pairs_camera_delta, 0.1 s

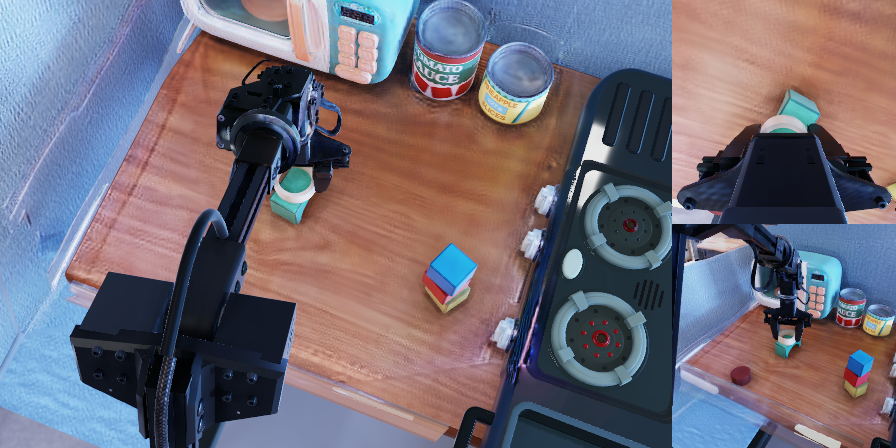R -39 -48 803, 0 35 94, 100 3 -1, 41. Camera 781, 0 -35 -94

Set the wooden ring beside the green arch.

position x=+2 y=-2 z=-15 rotation rx=-0.1 ry=+0.1 rz=+0.2 grip=-41
